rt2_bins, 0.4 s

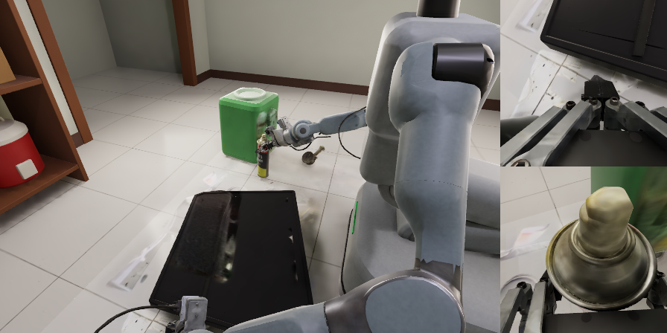R 515 -378 167, 74 -26 -63, -33 -94 0, 61. L 426 465 102, 52 -42 -74, -81 -51 -29, 0. Camera 115 732 852, 32 -77 -56, -93 -38 0

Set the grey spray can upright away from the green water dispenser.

0 128 128 127 128 128 128 204 128 128 128 128 128 128 255
